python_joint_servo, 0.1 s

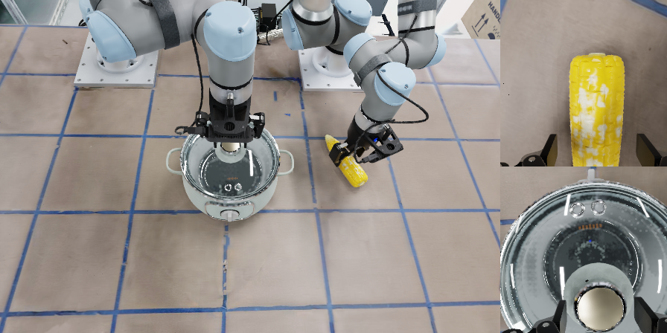R joints 117 -76 94 -109 -90 28, 460 2 190, -1 0 -100, -2 -100 0, 64. L joints -76 -93 -134 -42 90 -11, 410 332 39, 0 0 -100, 41 -91 0, 74. Camera 867 0 804, -49 6 -87, 3 100 6
right.servo_j([2.040, -1.324, 1.643, -1.900, -1.575, 0.490])
right.gripper.move(0.064)
left.servo_j([-1.327, -1.628, -2.345, -0.726, 1.568, -0.186])
left.gripper.move(0.074)

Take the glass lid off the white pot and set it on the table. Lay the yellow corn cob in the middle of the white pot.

right.servo_j([2.040, -1.319, 1.648, -1.910, -1.575, 0.489])
right.gripper.move(0.060)
left.servo_j([-1.325, -1.677, -2.365, -0.663, 1.571, -0.183])
left.gripper.move(0.070)
